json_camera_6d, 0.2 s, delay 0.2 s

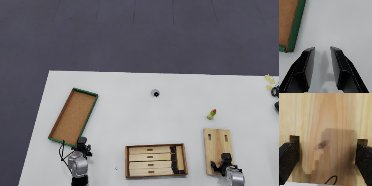R 406 358 1061, 4 5 100, 100 6 -4, 73. L -268 268 1066, 4 -11 99, 100 5 -4, 24. Camera 1137, -2 -45 -89
{"right": {"position": [0.406, 0.358, 1.061], "rotation": [0.059, -0.997, 0.046, 0.998, 0.058, -0.039], "gripper": 0.073}, "left": {"position": [-0.268, 0.268, 1.066], "rotation": [0.041, -0.993, -0.112, 0.998, 0.045, -0.038], "gripper": 0.024}}

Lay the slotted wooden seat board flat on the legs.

{"right": {"position": [0.403, 0.349, 1.044], "rotation": [0.036, -0.995, -0.094, 0.999, 0.039, -0.029], "gripper": 0.043}, "left": {"position": [-0.268, 0.268, 1.066], "rotation": [0.040, -0.993, -0.112, 0.998, 0.045, -0.039], "gripper": 0.024}}
